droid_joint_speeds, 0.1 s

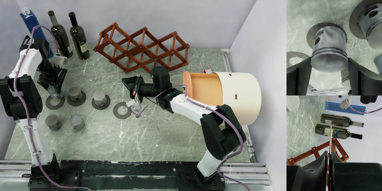R joints 32 97 57 17 -44 -106, 364 30 207, 21 94 -27, 7 26 96, 2. L joints 9 125 108 -70 3 26, 399 379 85, 7 -6 -100, -28 -96 4, 58. Camera -150 -23 944, 52 -3 -85, 0 -100 4

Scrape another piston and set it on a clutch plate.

[0.00, 0.00, 0.00, 0.00, 0.00, 0.00, 1.00, 0.00, -0.02, -0.02, 0.01, 0.00, -0.03, 0.80]
